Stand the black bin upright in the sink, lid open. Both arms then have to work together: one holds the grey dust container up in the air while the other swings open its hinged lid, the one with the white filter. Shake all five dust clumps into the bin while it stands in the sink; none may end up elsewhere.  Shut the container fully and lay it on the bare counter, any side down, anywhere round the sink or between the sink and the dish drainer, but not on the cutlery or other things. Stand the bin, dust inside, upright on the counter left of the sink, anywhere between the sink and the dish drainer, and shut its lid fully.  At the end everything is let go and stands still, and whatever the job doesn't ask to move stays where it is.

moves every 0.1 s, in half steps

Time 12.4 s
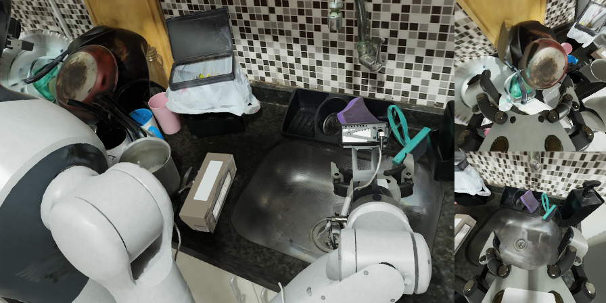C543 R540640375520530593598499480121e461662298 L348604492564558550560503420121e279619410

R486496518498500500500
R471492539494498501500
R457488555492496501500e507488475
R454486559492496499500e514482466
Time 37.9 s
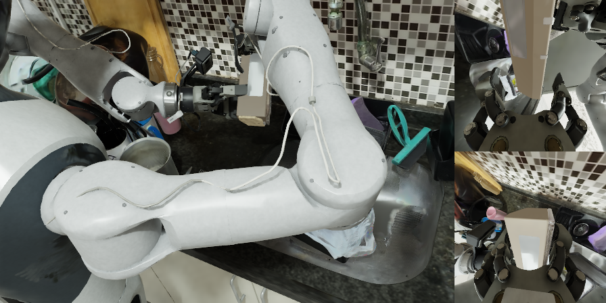C543 R495622452481569569595531494080e517601331 L488635427598522502520418446096e366578454

L512504498e519490490
L512502499e522488489
L510502501
L510502503
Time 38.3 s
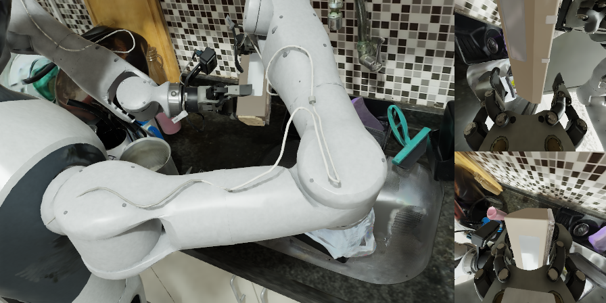C543 R495622452481569570595531495080e517601331 L490635426598522502519418446096e369577453

L508504501
L506502501
L502502498e507494495
hold
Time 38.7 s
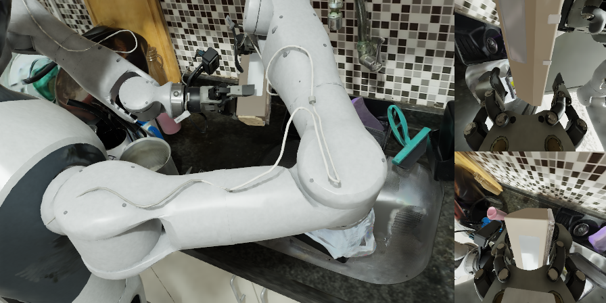C543 R495622452481569570595531495080e517601331 L491635426598522502519418446096e370577452

hold
hold
hold
L500500502500500498460
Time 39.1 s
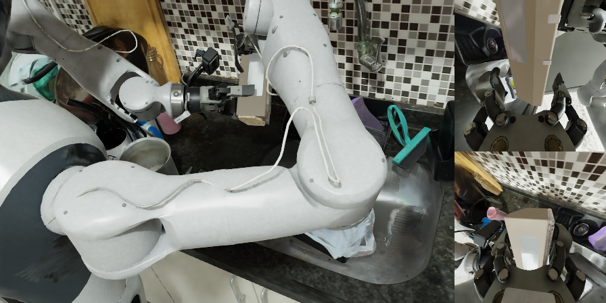C543 R495622452481569570595531495080e517601331 L491635426598521502519418446089e370577452

L500500500500500498460
L500502500500500500460
L500502500500500500460
L500500498500500500460
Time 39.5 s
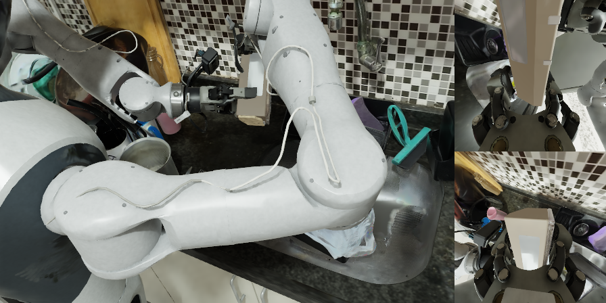C543 R495622452481569570595531495080e517601331 L491635427598521503519418446062e370577452

L500500498500500500460
L500500498500502500460
hold
hold
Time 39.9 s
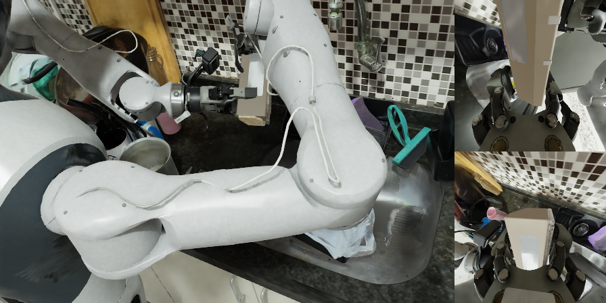C543 R495622452481569570595531494080e517601331 L491635427598521502519418446062e371577452

hold
hold
R498500500500500500521
R498500500500500500521
R498500500500500500518
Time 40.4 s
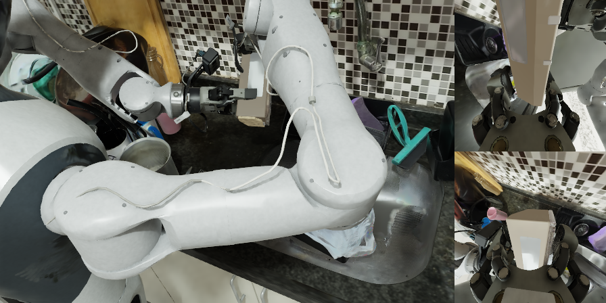C543 R495622452481569570595531495098e517601331 L491636426598521501519418446062e370577452

hold
hold
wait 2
R500488486508504499500 L496502500506502499490
R499474472514506498500 L490504497514506498490
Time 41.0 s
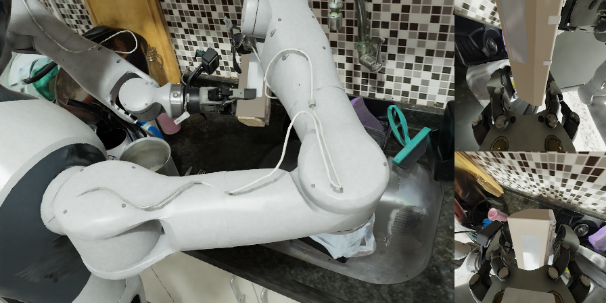C543 R494620450482566573595531494100e517601328 L490636426598520501517420443062e370576452

R502468452522506499500 L487506494525510497490
R503464442528506499500 L485504492529514496490
R506480452518506498500 L489504495521510497490
R504490452518504498505 L490506497523510497490
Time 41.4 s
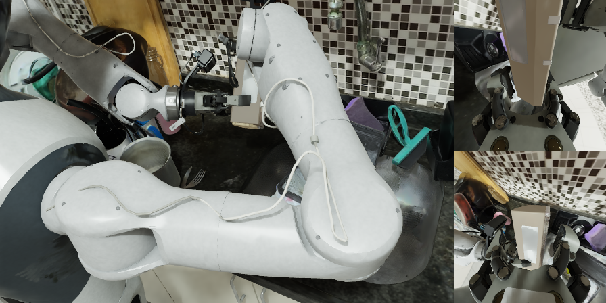C543 R494613442486553584595531496101e516602312 L488637425598518496510430429062e371574451

R501492446528502501505 L489506493531514496490
R508504438530498502505 L489506493535516494490
R514516437528494501500 L489506495535516494490
R518526436526488501500 L493506495533516494490
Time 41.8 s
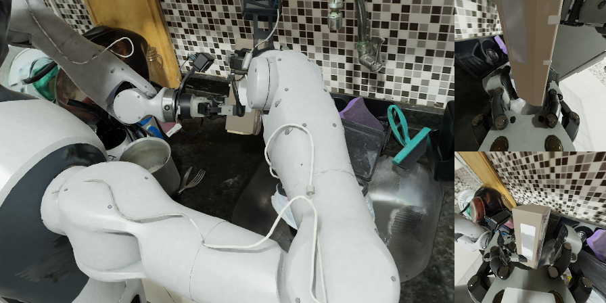C543 R494612431480531593594532510107e510600293 L485638422598515488498448414062e372572450

R520532436524482501500 L496506498533516494490
R524538438522480499500 L500506496533516492490
R525542441521480497500 L505506495531518492490
R521546444519480492500 L509508491531518492490
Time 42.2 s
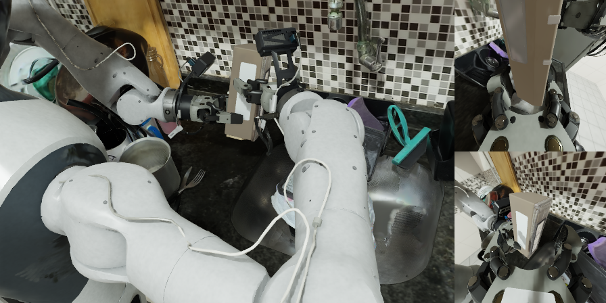C543 R496617419464514592592525532107e504597283 L485640420597513479483469406062e376570448

R517548448522480489500 L515506490531518490490
R520554456520478486500 L522508487532518488490
R523562465516478484500 L526510485530518488490e527520491
R529560473514478482496 L531516480528518487490e530530490
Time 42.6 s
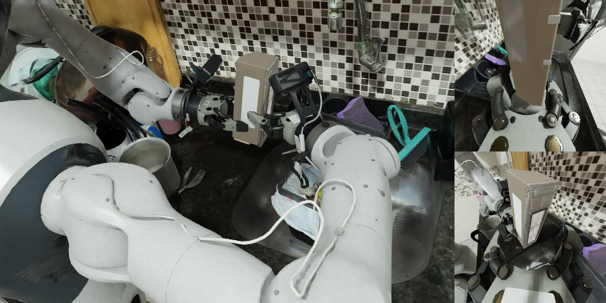C543 R499627410450505586586507550106e505598285 L489641417594511468468493405062e381573445

R533560478513478479500 L537514478526518485490
R539552477511480475493 L546516471524518483490
R539548475511480473495 L550518472524518483490
R539538479509484473493 L550518470522516485490
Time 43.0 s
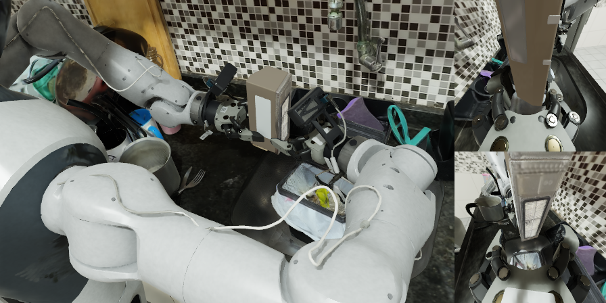C543 R506637404438509578577486562099e509601291 L498644411590507457456514411062e390580440

R532530484505488476495 L545514475520512484490
R524520487504492480500 L539512479516510488490
R519514492504494484493 L532512484511506491490
R515510494501494488494 L526508487509504491490e511532491
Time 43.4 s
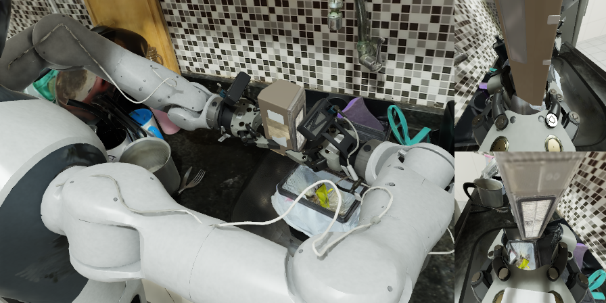C543 R510641401435515574570474567091e510603294 L505647406587505451452526416062e396587436

R510506497501496490500 L520506488507504493490e507530495
R508504497501498492500 L519500492505504495490
R506504497503498492500 L517500494505502495490
R506504497503498494500 L513502494505502495490
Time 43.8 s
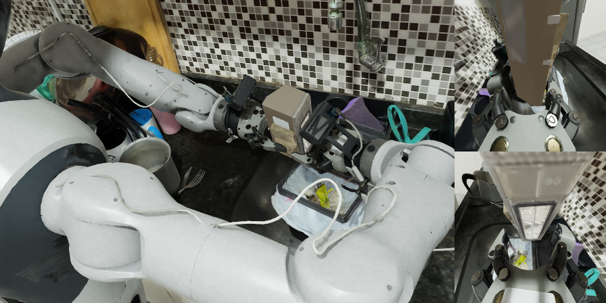C543 R511642400434518573567469568089e510603294 L508647405586503449451531419062e397591435

R506504499500498496500 L511504495
R506504499501498494500 L511502495502502496490
R506502499 L511502495
R506502499500498496500 L509502495504502497490
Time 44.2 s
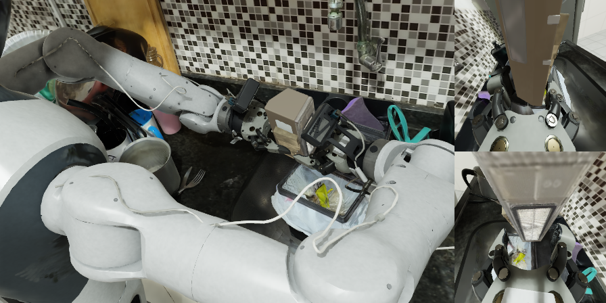C543 R513643400434520572565467568089e511603295 L510648403585503448450534420062e398593433

L506500499
hold
hold
hold
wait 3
